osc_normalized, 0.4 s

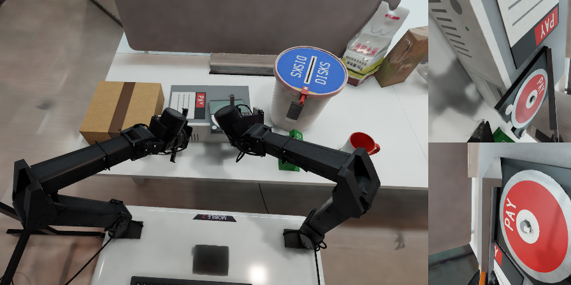R 357 -33 201, 86 11 -49, -49 -6 -87, 4. L 286 98 179, 67 -28 -69, 64 -27 72, 0. Camera -186 -9 864, 54 3 -84, 6 -100 1

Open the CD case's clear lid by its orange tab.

[0.045, 0.007, 0.091, -0.013, 0.021, 0.004, 0.55, 0.000, 0.000, 0.000, 0.000, 0.000, 0.000, 1.00]
